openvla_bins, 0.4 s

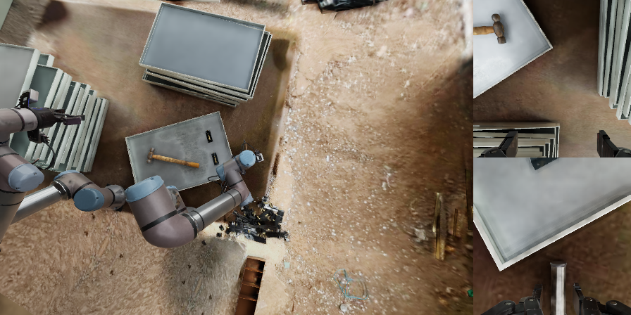R 50 43 1188, 0 13 99, 22 -97 13, 38. L -695 -185 832, 13 -31 94, -96 -29 4, 88. Camera 1211, 0 -13 -99

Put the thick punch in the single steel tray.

128 128 131 128 128 128 111 128 128 128 128 128 128 255
